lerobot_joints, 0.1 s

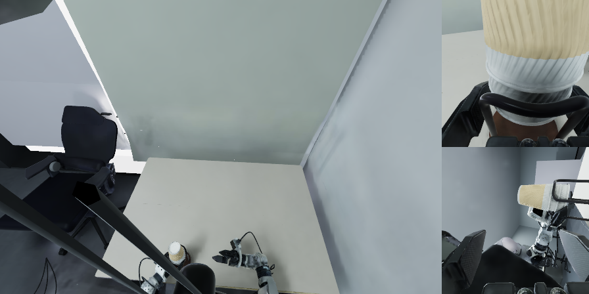R joints -32 -40 23 21 92 73 67, 213 -47 147, 3 94 35, 1 35 -94, 81. L joints 28 34 8 -28 -29 -4 -28, 218 143 92, 83 -54 -16, -54 -84 1, 71. Camera -46 -65 1106, 71 3 -71, 5 -100 1
{"right_j1.pos": -32.1, "right_j2.pos": -40.4, "right_j3.pos": 22.5, "right_j4.pos": 21.2, "right_j5.pos": 91.9, "right_j6.pos": 73.4, "right_j7.pos": 66.6, "right_grip.pos": 99, "left_j1.pos": 28.0, "left_j2.pos": 34.4, "left_j3.pos": 7.6, "left_j4.pos": -28.0, "left_j5.pos": -29.4, "left_j6.pos": -4.5, "left_j7.pos": -27.8, "left_grip.pos": 86}

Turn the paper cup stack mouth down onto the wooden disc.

{"right_j1.pos": -32.1, "right_j2.pos": -40.4, "right_j3.pos": 22.5, "right_j4.pos": 21.2, "right_j5.pos": 91.9, "right_j6.pos": 73.4, "right_j7.pos": 66.6, "right_grip.pos": 100, "left_j1.pos": 23.6, "left_j2.pos": 29.7, "left_j3.pos": 3.0, "left_j4.pos": -13.0, "left_j5.pos": -23.5, "left_j6.pos": -15.3, "left_j7.pos": -32.4, "left_grip.pos": 84}
